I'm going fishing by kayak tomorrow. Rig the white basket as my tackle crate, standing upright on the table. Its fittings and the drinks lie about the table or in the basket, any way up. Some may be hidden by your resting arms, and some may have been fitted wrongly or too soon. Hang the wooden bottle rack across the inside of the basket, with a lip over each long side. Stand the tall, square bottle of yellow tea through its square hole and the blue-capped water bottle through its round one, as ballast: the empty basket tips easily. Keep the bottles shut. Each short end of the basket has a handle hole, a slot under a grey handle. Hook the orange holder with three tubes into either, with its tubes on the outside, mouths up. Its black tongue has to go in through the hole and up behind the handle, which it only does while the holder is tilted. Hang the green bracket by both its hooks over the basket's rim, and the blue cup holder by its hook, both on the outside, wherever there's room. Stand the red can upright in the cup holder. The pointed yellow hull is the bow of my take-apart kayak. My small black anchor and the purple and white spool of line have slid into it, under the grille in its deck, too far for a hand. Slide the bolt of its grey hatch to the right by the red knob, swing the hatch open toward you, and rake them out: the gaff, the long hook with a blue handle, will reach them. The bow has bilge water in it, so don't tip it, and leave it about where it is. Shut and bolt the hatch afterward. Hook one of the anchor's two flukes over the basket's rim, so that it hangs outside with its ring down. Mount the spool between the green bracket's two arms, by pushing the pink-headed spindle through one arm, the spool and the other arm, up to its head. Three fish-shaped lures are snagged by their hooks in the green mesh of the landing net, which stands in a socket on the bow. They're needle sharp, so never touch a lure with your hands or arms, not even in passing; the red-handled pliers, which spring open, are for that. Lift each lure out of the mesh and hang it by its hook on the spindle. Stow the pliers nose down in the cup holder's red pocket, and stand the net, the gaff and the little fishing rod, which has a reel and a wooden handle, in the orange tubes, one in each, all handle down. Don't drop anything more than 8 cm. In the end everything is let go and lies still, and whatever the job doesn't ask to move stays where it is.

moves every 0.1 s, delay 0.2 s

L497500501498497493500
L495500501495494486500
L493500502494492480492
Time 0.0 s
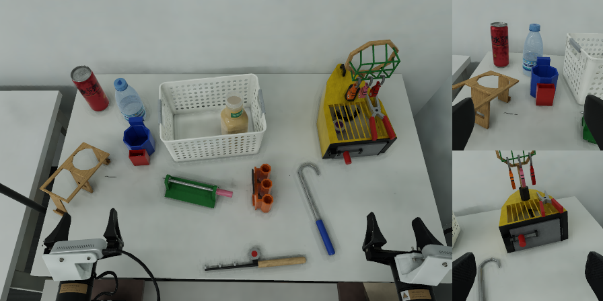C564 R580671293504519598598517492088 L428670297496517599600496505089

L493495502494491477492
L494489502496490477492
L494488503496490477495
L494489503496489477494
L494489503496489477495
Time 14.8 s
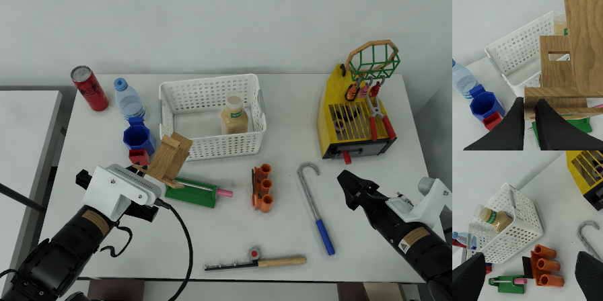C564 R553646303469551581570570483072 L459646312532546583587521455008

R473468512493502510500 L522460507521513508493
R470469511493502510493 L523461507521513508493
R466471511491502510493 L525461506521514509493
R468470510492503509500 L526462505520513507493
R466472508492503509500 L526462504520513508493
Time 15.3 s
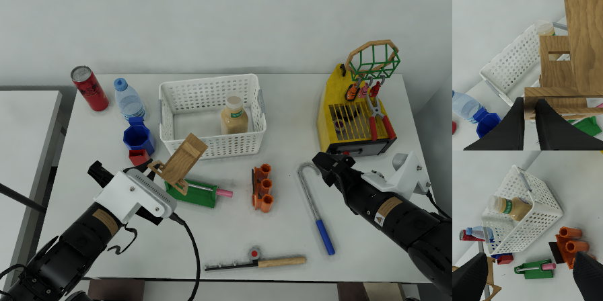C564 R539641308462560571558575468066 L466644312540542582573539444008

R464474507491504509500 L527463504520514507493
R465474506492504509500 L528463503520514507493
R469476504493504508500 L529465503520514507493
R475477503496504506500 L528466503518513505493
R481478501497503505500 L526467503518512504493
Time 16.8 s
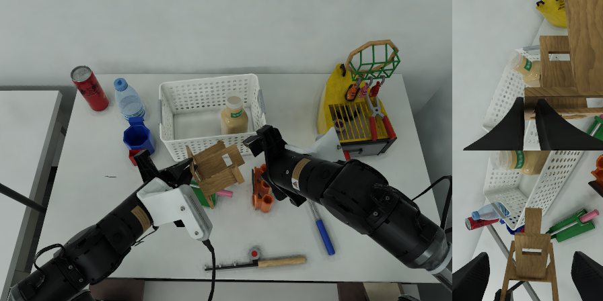C564 R510639312457572554542569441066 L482643312552540576540567437008

R506476499505501502500 L510468503511504495493
R507475500505501502500 L510467502511504494493
R507475500505501502500 L510468502511504494493
R507475500505501502500 L510468501510505495493
R506479500505500502500 L509473500508504496493
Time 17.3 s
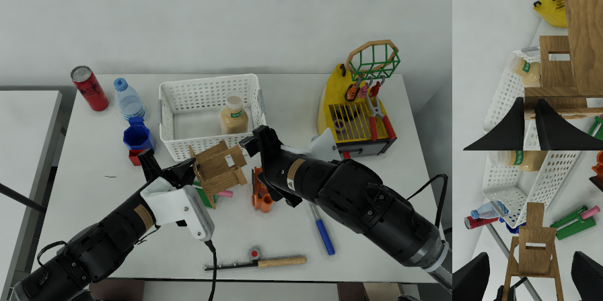C564 R509638312457572554541569441066 L483642313552539576538569438008

R505485499503500501500 L506482500506503497493
R503492499 L503491500503501498493
R502497500 L501496500
hold
hold
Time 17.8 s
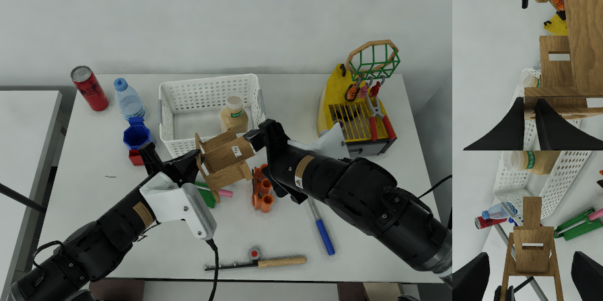C564 R511633312457570557540571443066 L486636313556532576539572442008

hold
R497507504500500501500
R495514509
R492519513
R490520515499501502500
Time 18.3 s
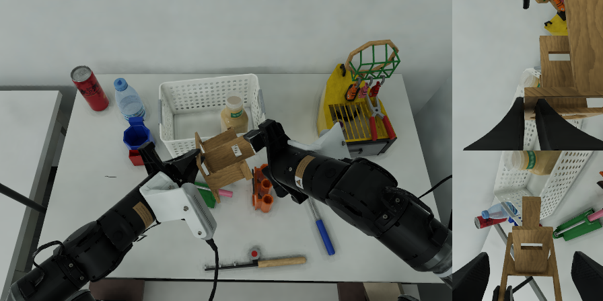C564 R511634312456570557541572443066 L486636313556531576539572442008

R491517512
R492515511
R492513510
R493512509
R493512508
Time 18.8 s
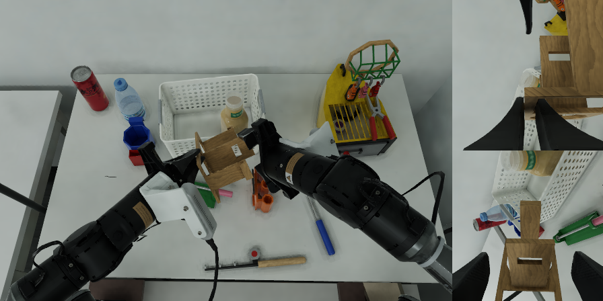C564 R508639316456569557540572444066 L486636313556531576539572442008

R496509507
R496508507
R496509507
R495510507
R496509506
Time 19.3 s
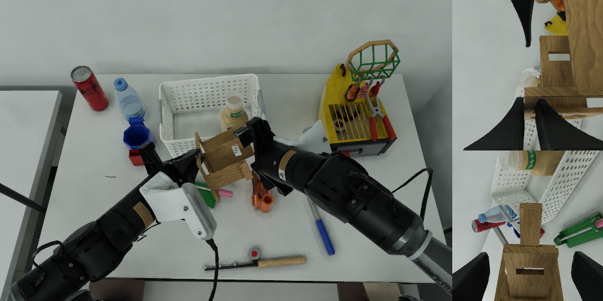C564 R506641318456569557540572443066 L486636313556531576539572442008

R497507505499501501466
R498505504499501501466
R499504503499501501481
R499503503499501501489
R499503503499501501489
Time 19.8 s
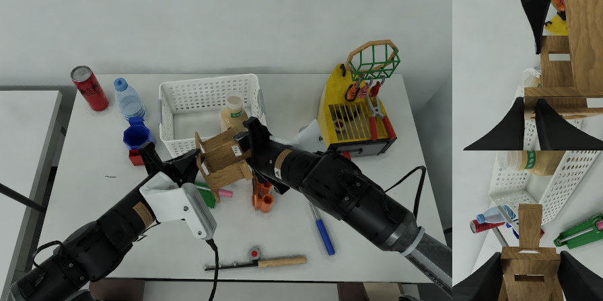C564 R505643319456570557540572443043 L486636313556531576539572442008

R499503503499501501489
R500503502
R500502502
R500502502
R501502502
R501501501
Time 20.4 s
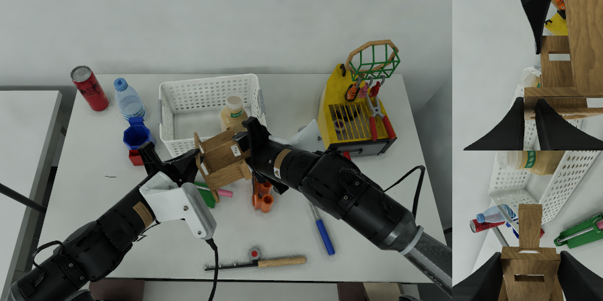C564 R505643320456569557540572443043 L485636313556532577539572442008

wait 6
L501500499500501499521
L501500499500501499521
L501500500500500500515
R498496497503497499490 L497503501
R498495496503496499490 L496504501
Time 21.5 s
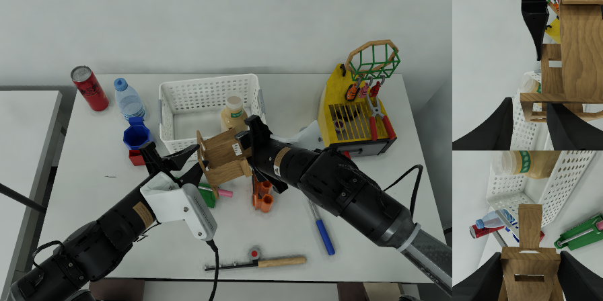C564 R506645321457570556537571440043 L487635313558530576539572442027

R497495496503496499490 L496504502
R498495497502497500490 L497503502
R498496497 L491499492
R499496498 L485496484
R499498498 L475496479497497498500
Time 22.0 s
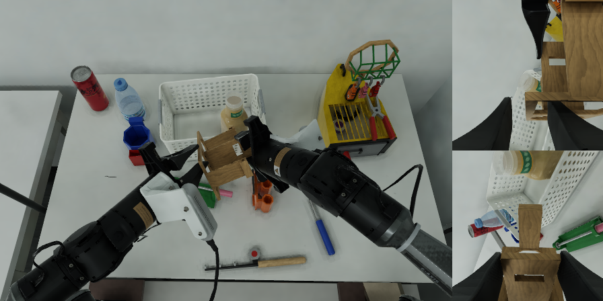C564 R506645321457570557539571442043 L486635313557531576539571442028

L469502479494494496500
R497489506505498498490 L465511487490490494500
R496478512511496495490 L464516495488487492500
R494470520516495491490 L465519501487486490500
R493470525518494487490 L467520504487486490500
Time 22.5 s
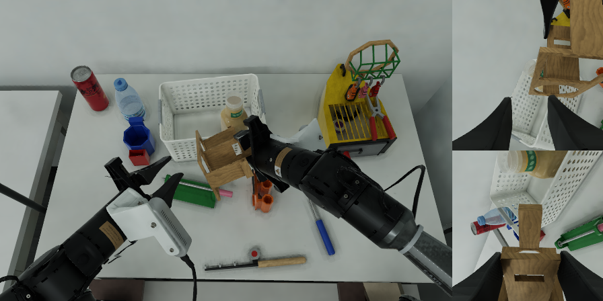C564 R505642321456568558540573445043 L474632306553531579548566442028

R492476528518495484490 L473519504488488492500
R492481529518496482490 L477517504490491493500
R491486531517496481490 L481515504491492493500
R490490532517497480490 L484513504493493493500
R489494532516497479490 L485512504492493493500
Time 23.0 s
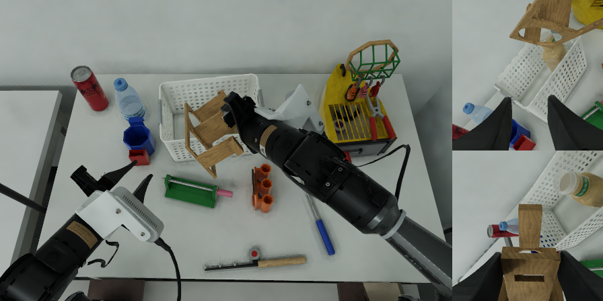C564 R500631332461559570559575470043 L459638307540538583569548445028

R489497532516498479490 L484512504492493493500
R488501532515498478490 L482513505492492491500
R488502532515498478490 L481512505492492490500
R488505531515498477490 L480513505491491488500
R489506530515499477490 L479514505490491487500
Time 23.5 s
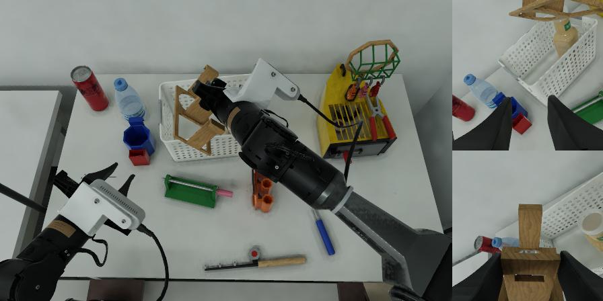C564 R492632344470555578577562486043 L451641307533543584578538450028

R489507529515499477490 L476515506488490484500
R490506528515499478490 L475515506488489483500
R492506526515500478490 L475515508488489481500
R493505525515500478490 L475513509489488480500
R494503524515500477490 L479510509491490481500
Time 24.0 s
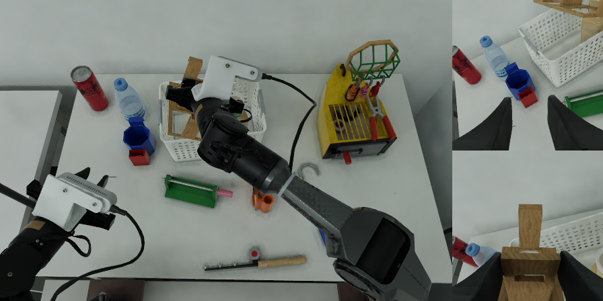C564 R482642355479550584593537501043 L437645308520550584591523464028

R496500522515501478490 L484508508492492482500
R503492515512502484490 L493505508495496484500
R507490511511503488490 L502502507498499487500
R509488509511504491490 L507501506500502489500
R510486509511504492490 L508500505500502490500
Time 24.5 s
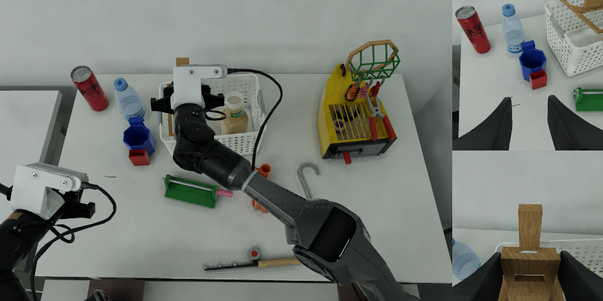C564 R474654363485544588599508512043 L427649309513558580597508478028

R510485508510504494490 L509500505500503491500
R511483506508504497490 L509500506501503491500
R512481504507505499490 L508499505501502492500
R513481503506505500490 L507498504502502494500
R514483502506505500490 L505499502501501497500
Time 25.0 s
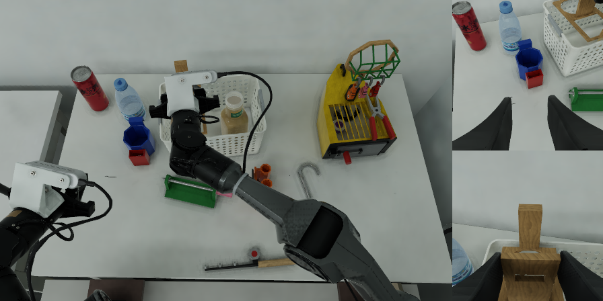C564 R472659365488541590599499514043 L428650310517558579597503477028

R514484502506505500490 L503500501
R514483503506505500490
R514480502506505500490
R515479502505505500490
R515477502505505500490
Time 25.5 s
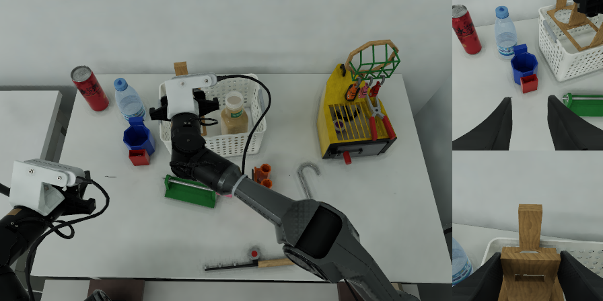C564 R472661366487540591599500514043 L429649310519557580597500477028

R515476502505505500490
R515476502505505500490
R515476502505505500490
R514477502505505500490
R512481501504505500490
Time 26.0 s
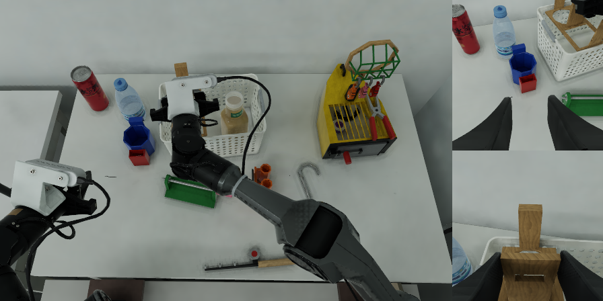C564 R473661366488539591599499514043 L429649310519557580597500476028

R508489501502503500490
R504496501
hold
hold
hold
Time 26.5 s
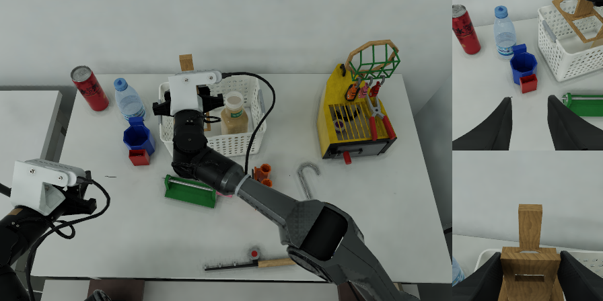C564 R475656366491536593599499510043 L429649310519557580597500477028

R500507500
R499514500
R499520500
R497523500
R496524500
R495526500
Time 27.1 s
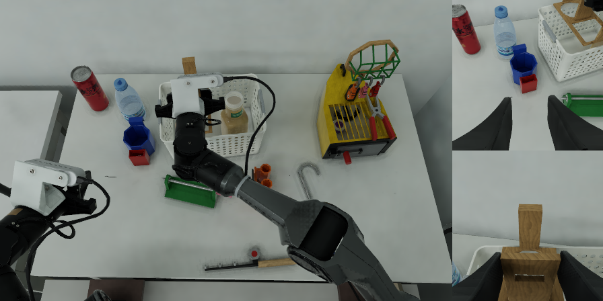C564 R476659366493536593600499508043 L429649310519557580597500477028

R495528500
R496530500
R497523500
R497521499
R498520499
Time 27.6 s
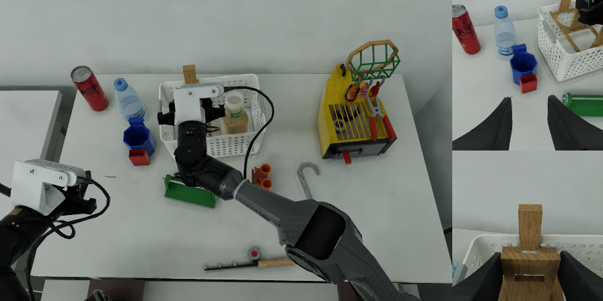C564 R476667366491535593600500510043 L429649310519557580597500477028

R499518499
R499518499
R499518499
R500517499
R500515499
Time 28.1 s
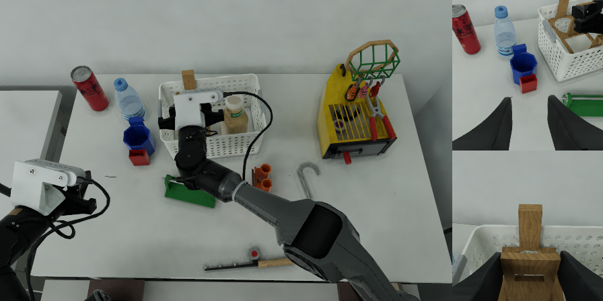C564 R475671366490535593599500511043 L429649310519557580597500477028

R500516499
R501516499
R501515499
R501513499
R502510499
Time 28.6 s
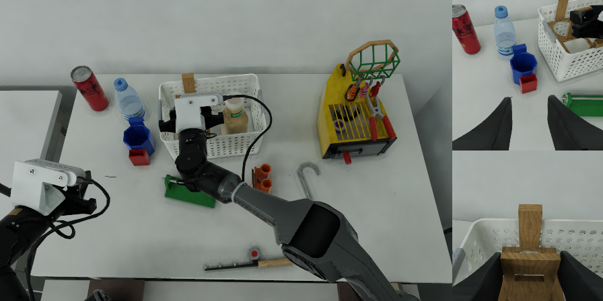C564 R475674366489535593599500511043 L429649310519557580597500477028

R502509499
R502509499
R502507499
R502505499
R502502500
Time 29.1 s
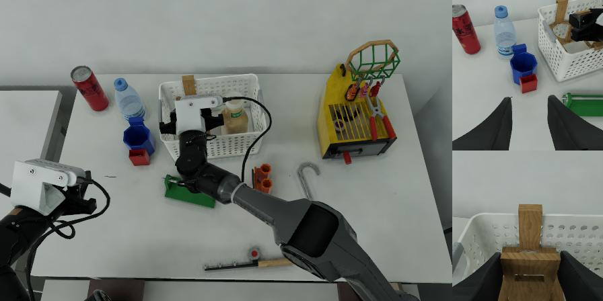C564 R475676366490536593599500511043 L429649310519557580597500477028

hold
R502499501
hold
hold
hold
hold
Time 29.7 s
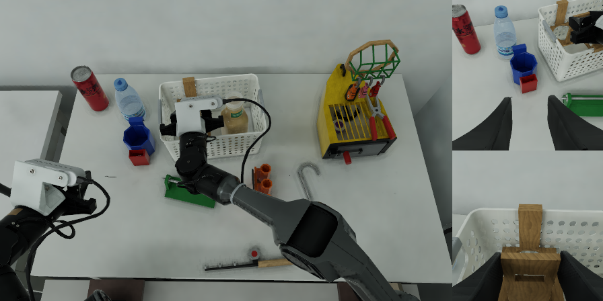C564 R475677366490536593599499511043 L429649310519557580597500477028

hold
hold
R500499500500500500521 L500503514
R500499500500500500521 L500507529499499500500
R501496492500500500513 L498510540498497500509
R502493484 L495509544498495500509
